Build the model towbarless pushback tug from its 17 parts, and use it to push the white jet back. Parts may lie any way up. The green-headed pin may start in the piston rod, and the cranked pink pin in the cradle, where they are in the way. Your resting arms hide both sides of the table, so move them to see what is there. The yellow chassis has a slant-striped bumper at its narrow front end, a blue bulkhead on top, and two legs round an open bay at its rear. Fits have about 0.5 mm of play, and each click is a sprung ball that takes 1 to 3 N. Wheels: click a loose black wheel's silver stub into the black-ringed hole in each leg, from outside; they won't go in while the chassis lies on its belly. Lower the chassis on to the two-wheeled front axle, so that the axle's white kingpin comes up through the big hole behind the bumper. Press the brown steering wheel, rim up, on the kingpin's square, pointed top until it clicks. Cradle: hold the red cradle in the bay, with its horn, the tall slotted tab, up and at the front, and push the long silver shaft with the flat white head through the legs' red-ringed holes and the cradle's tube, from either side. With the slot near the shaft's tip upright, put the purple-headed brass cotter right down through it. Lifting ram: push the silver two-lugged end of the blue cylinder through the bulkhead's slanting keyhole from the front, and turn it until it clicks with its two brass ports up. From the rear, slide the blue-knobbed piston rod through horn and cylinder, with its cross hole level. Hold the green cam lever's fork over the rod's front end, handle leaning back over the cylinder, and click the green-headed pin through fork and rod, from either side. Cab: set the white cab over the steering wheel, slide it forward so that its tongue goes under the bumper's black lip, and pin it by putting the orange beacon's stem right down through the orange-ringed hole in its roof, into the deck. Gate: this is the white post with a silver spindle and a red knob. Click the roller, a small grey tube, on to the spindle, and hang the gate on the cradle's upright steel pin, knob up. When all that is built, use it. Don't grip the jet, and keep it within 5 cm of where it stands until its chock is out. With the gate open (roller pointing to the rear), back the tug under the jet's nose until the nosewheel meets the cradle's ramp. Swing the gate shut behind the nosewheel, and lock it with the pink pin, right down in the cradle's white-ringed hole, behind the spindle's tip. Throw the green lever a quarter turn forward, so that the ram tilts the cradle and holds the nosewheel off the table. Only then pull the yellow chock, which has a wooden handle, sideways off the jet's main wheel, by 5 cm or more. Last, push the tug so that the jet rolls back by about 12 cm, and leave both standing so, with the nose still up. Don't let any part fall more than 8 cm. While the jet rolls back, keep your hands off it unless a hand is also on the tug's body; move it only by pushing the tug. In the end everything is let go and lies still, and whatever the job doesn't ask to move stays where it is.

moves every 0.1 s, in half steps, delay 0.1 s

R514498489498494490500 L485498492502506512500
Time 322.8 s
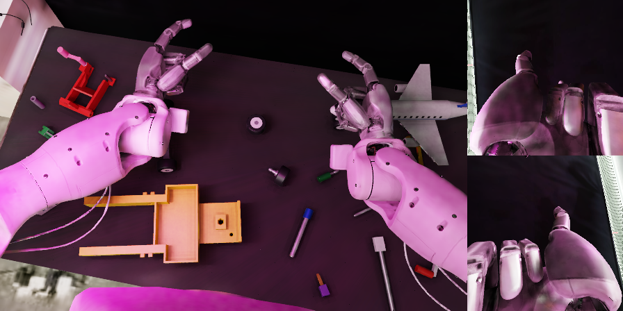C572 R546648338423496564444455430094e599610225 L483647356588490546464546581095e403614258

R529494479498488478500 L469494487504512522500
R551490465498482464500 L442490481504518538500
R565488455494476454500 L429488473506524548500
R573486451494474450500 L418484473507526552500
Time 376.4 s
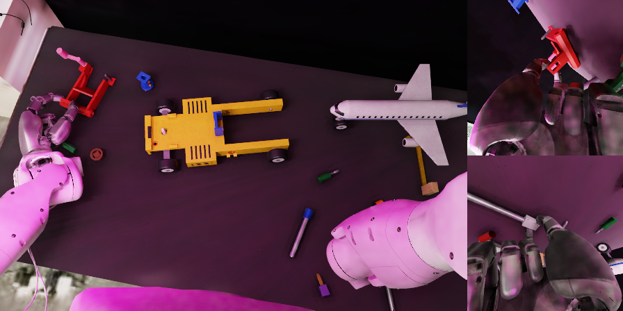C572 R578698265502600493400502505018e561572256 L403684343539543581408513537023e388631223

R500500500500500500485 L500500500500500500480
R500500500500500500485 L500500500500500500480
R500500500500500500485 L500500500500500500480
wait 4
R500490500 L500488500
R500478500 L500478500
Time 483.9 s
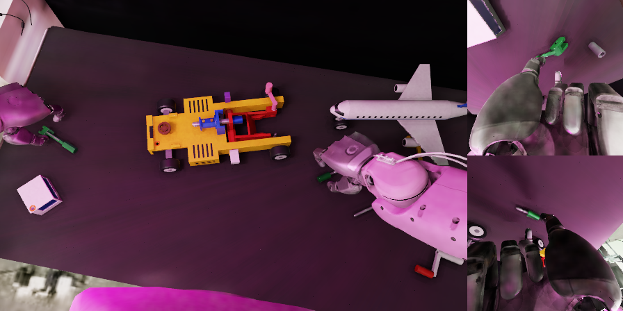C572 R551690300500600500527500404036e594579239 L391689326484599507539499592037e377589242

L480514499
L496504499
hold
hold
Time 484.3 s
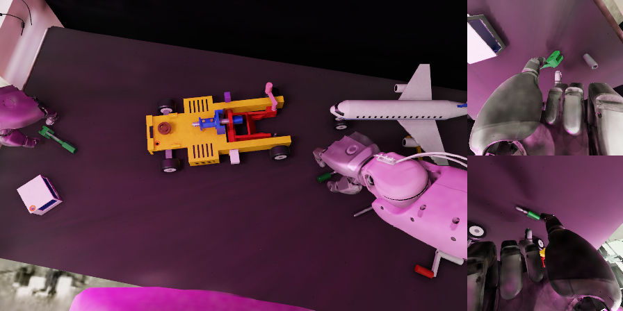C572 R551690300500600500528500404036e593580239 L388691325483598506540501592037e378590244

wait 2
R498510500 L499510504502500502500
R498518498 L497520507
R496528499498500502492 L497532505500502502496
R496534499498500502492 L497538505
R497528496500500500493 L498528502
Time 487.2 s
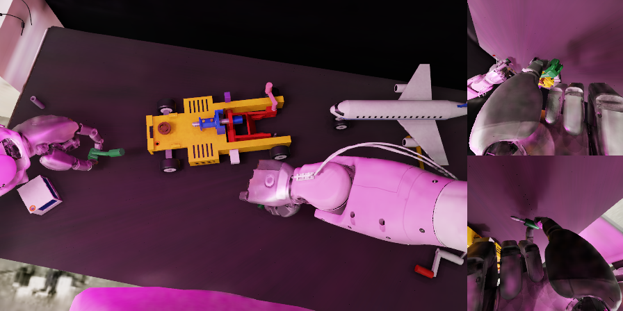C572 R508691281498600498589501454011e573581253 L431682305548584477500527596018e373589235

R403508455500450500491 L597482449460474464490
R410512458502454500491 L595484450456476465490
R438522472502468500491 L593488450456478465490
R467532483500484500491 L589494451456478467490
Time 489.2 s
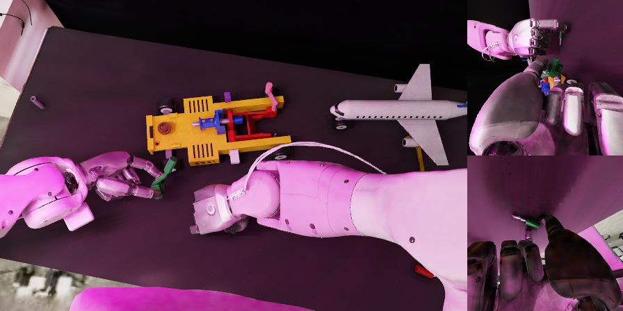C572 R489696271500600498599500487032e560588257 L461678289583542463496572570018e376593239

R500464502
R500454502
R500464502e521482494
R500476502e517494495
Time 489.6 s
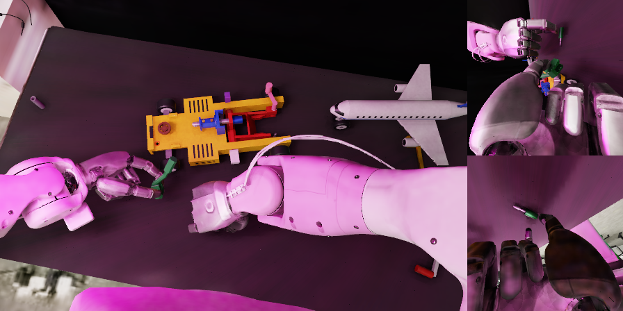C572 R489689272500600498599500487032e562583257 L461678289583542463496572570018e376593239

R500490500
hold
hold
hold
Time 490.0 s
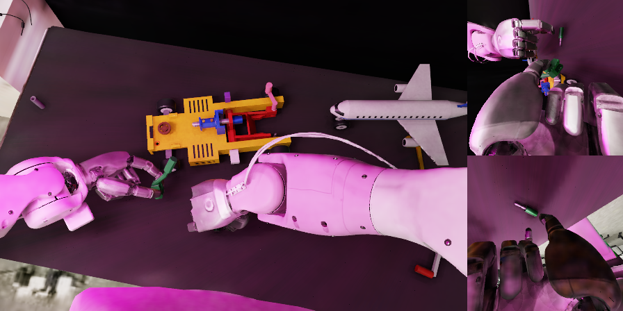C572 R489687272500600498599500487032e565581256 L461678289583542463496572570018e376593240

R512476498 L520492499
R524452498 L542486495
R530420507492512501500 L576494493502502502490
R528398511486524502500 L600508491
R526412520478538502500 L608520488502504502490
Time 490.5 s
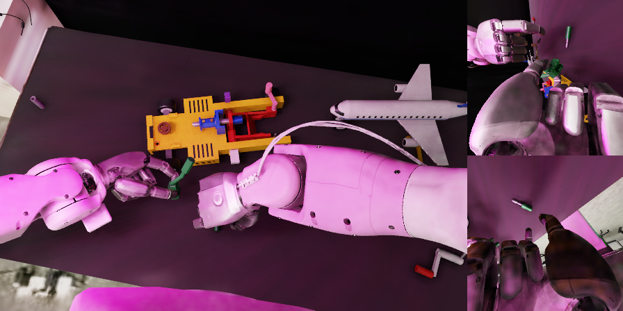C572 R494671272499600492598500478032e572574253 L476678288582543463495571570017e381596245

R523432527470548501500 L605530486
R519450529468552501500 L595538488500504502490
R519462529468552503500 L585544490
R521472529468552503500 L556534493
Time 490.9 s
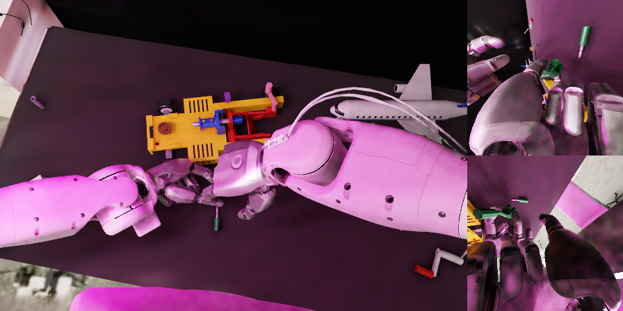C572 R498660278490595470583491444032e580570248 L496685286581545462495570571017e391604254

R521478529468552501500 L527524493
R519484527468552501500 L510512498
R519490527468550501500 L504502499
R521496527466552502500
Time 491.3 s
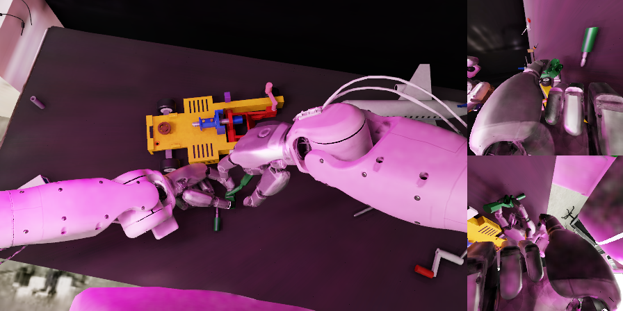C572 R503656284474585454556475421032e585572245 L499689286581544461495570571017e396607257

R521502527468552501500
R521508527468552501500
R521514527468552503500
R521522527468552503500
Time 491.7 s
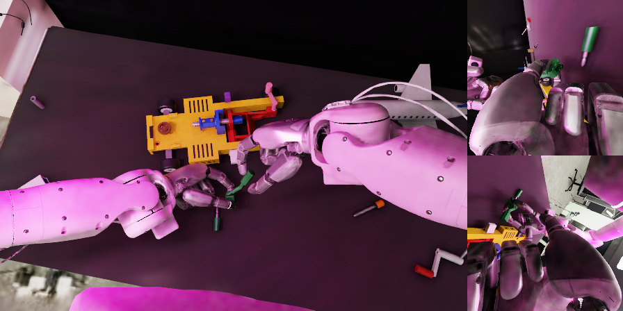C572 R507657290453572449523454414032e589576243 L499689286581544461495570571017e396607257

R519528527466552502500
R518544525468550501500
R518556523470548501500
R513554516478532502500
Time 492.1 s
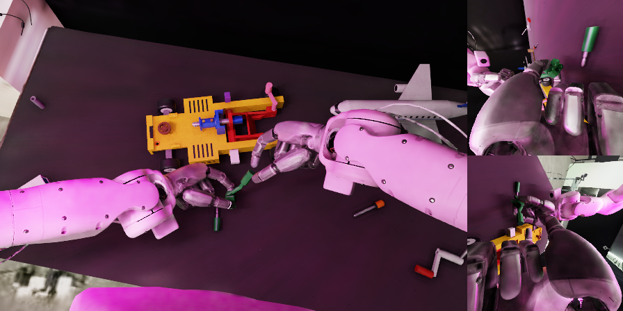C572 R511666296433559455492434425032e590582242 L499689286581544461495570571017e396607257

R508548511488518500500
R503526504496510499500
R500506500
hold
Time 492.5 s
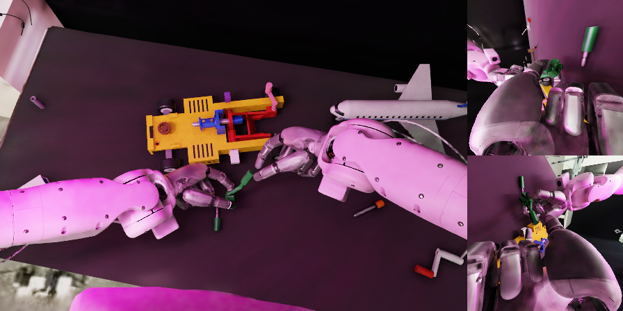C572 R512672297429557458486431429032e589586243 L499689286581544461495570571017e396607257

hold
hold
R492508499498500500500
R483514497
R474522490496500499496
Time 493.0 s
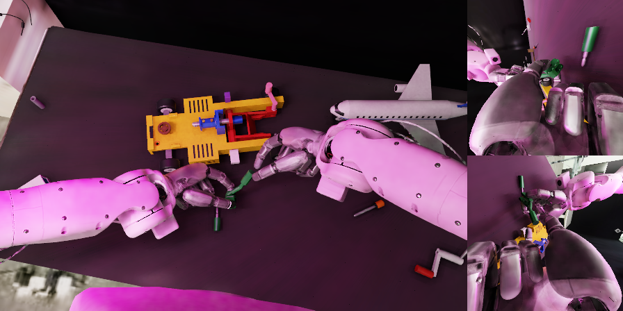C572 R510674297429556458486430430032e588587244 L499689286581544461495570571017e396607257

R469526487
R476518488498500500495
R485510492
R491504497500500500487
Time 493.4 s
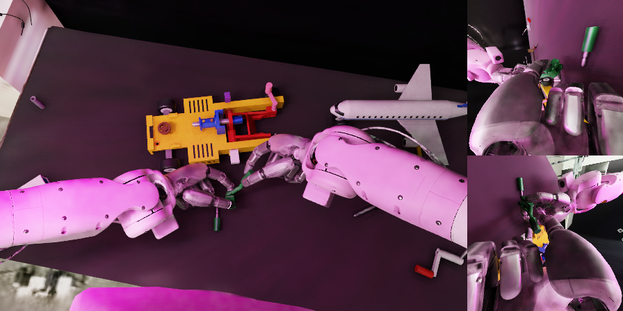C572 R506678295429556457486429431027e586589246 L499689286581544461495570571017e396607257

R496500499500500500488
R498500500500500500482
R498500500500500500487
R500500500500500500490
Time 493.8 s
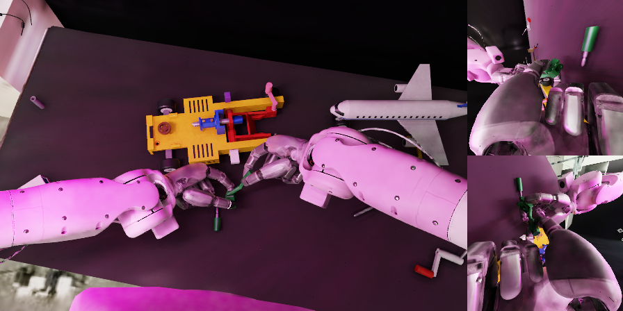C572 R505678295429556457486429431013e585590246 L499689286581544461495570571017e396607257

R500500500500500500490
R500500500500500500490
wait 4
L500500500500502502532
L500500500500502502532
L500500500500500500524
hold
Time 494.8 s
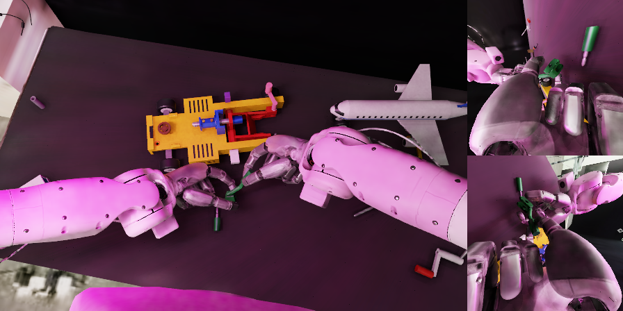C572 R505678295429556457486429431013e585590246 L499688286580545461496570571044e396607257

hold
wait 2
L489494506
L479486510
L464478516
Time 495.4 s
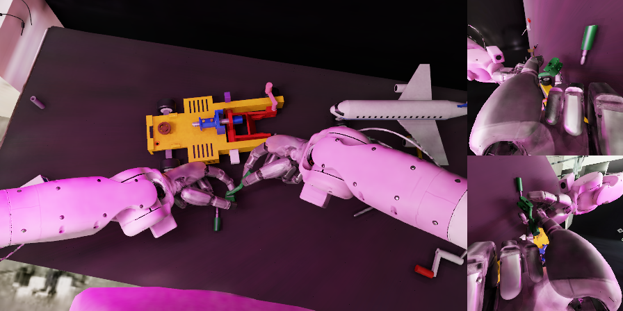C572 R505678295429556457486429431013e585590246 L497687287581545461495570571044e394606256

L455474522
L463480518
L476486512
L488492504
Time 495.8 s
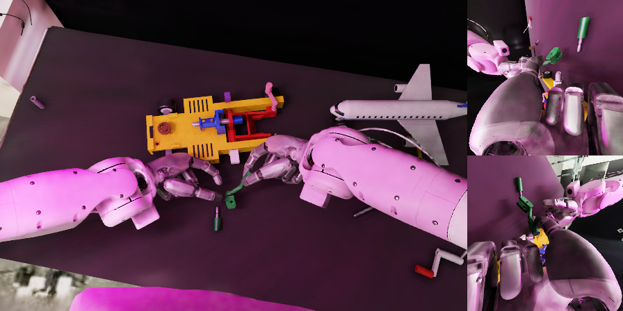C572 R505678295429556457486429431013e585590246 L490683290580545461495570571044e390602254

L498496500
hold
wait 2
R522500496 L499502496507512505500
R543500493 L501504492513522508500
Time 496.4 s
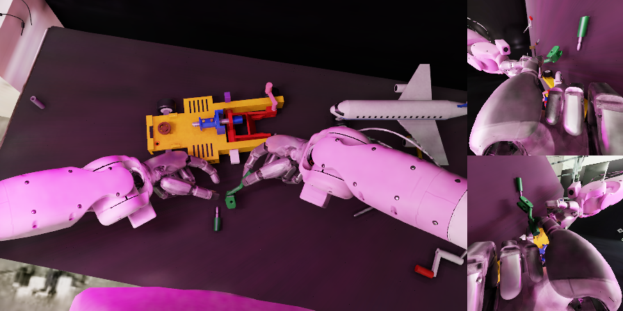C572 R507678295429556457486429431013e587589244 L489683290578547459497568573044e390601254

R569500490 L502506486523536514500
R587500487 L503506481530546519500
R571500490 L503506481532548519496
R547498492 L503506479533548517500
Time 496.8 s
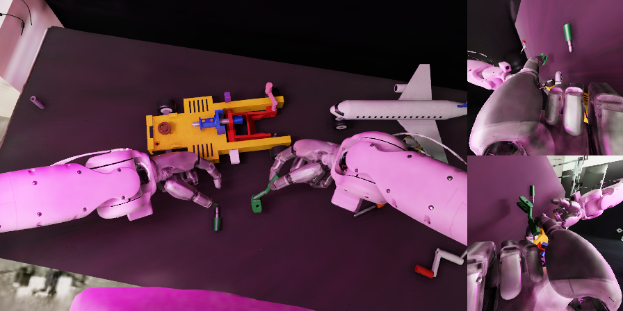C572 R522678292429556457485429431013e593588240 L490684286557565449514553584044e392598258

R522498496 L503506479533548517500
R504500499 L503506479533548517500
L503506479535548516500
L503506479537548516500
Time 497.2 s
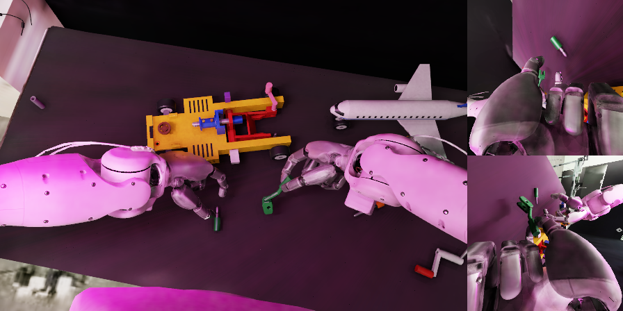C572 R525678292429556457485429431013e595587238 L490686281529584453540534585042e396594261

L503508479537546514500
L501508480537546512500
L501508482538546512495
L501508482538548512495
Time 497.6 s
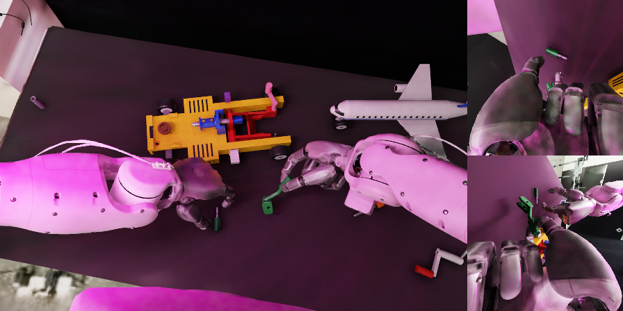C572 R525678292429556457485429431013e595587238 L490689276504597477569514571038e401590265

L501508482538548510500
L501508482538546508500
L501506480538546508500
L501506480538548508500
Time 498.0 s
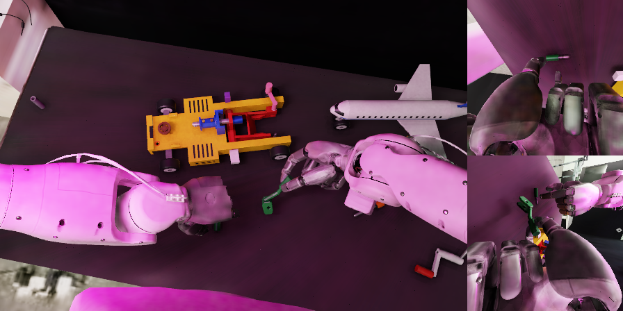C572 R525678292429556457485429431012e595587238 L489690272495600503588503548037e405587268

L501508482536548506500
L501508482535546504500
L500506486527534502500
L501504492516522501500e539476516
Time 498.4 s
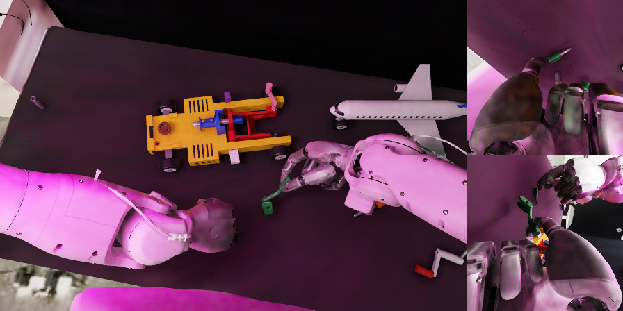C572 R525678292429556457486429431012e595587238 L489692268497596529598498518037e410584270

L501502496508510501500e535478512
hold
hold
hold
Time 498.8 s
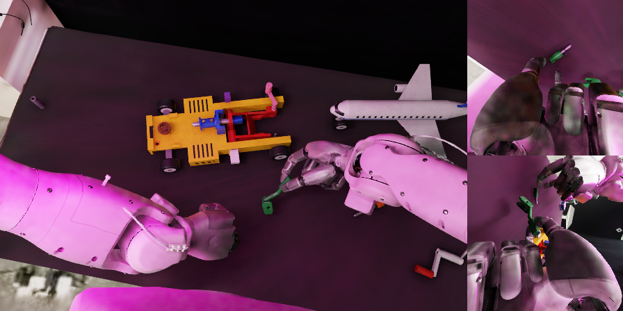C572 R525678292429556457486429431012e595587238 L489692268498595533599498513037e414582272

hold
L501508506
L500518510502502502500
L502526510504504501494
L502532510502502500494e536508510
L501524508500500500494e536500510
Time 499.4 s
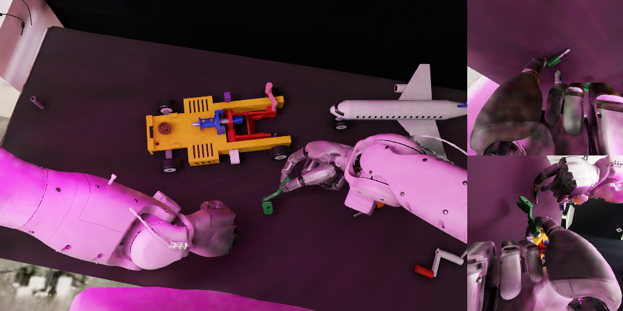C572 R525678292429556457486429431012e595587238 L489698270498594534599498512030e417584273

L503514506
L500512500500500500487
L499512496500500500489
L500506498500500500482e515498504
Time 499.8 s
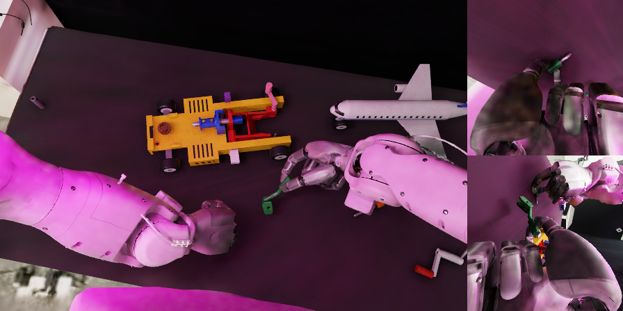C572 R525678292429556457486429431012e595587238 L489700271498594535599498512014e421585274

L500502498500500500487e513494504
L500502498500502500490
L500502500500500500490
L500500500500500500490
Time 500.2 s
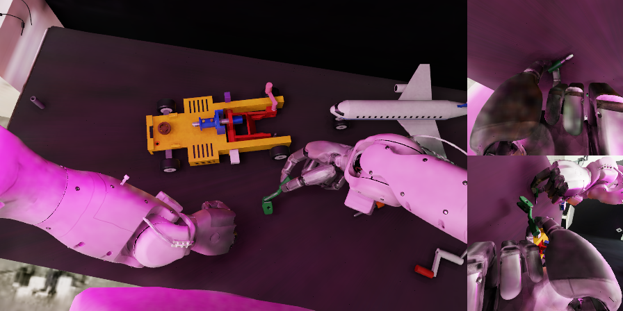C572 R525678292429556457486429431012e595587238 L489700271498594535599498512012e422584274

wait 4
R491480508504498499490
R481462517508496501490
R460450539519492503490
R442444554527490506490
